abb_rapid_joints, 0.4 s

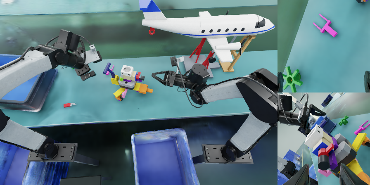R joints 31 106 40 65 -43 49, 319 -72 169, 27 96 -1, 63 -19 -76, 38. L joints -21 92 73 -38 1 45, 386 252 153, 50 -20 -84, -81 -45 -38, 98. Camera -85 -3 714, 49 1 -87, 1 -100 -1
T_ROB_R: MoveAbsJ [31.3,105.9,39.8,65.2,-42.8,48.6], vmax, fine, tool0;
T_ROB_R: g_MoveTo 38.2;
T_ROB_L: MoveAbsJ [-20.9,92.3,73.1,-37.9,0.6,45.0], vmax, fine, tool0;
T_ROB_L: g_MoveTo 97.6;

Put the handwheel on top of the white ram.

T_ROB_R: g_MoveTo 39.2;
T_ROB_L: MoveAbsJ [-11.7,106.9,88.6,-48.0,11.4,58.0], vmax, fine, tool0;
T_ROB_L: g_MoveTo 98.2;
